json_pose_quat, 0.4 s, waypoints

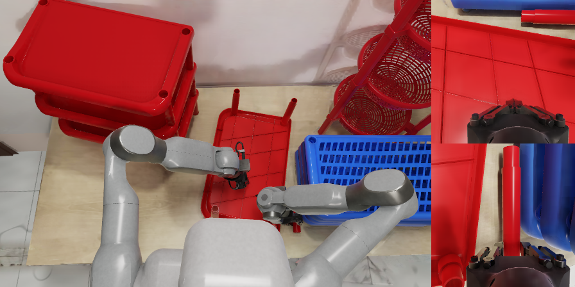R 234 -332 23, -10 -46 -88, 3 -89 46, 29. L 393 -139 36, 3 -40 -92, -100 -9 0, 0. Camera 35 -9 1326, 38 1 -93, 4 -100 1
{"right": {"position": [0.234, -0.332, 0.023], "rotation": [0.236, 0.971, 0.001, -0.050], "gripper": 0.029}, "left": {"position": [0.393, -0.139, 0.036], "rotation": [0.140, 0.722, -0.661, 0.151], "gripper": 0.000}}

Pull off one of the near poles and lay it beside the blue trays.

{"right": {"position": [0.237, -0.335, 0.022], "rotation": [0.239, 0.970, 0.001, -0.049], "gripper": 0.000}, "left": {"position": [0.392, -0.136, 0.032], "rotation": [0.139, 0.722, -0.660, 0.153], "gripper": 0.001}}
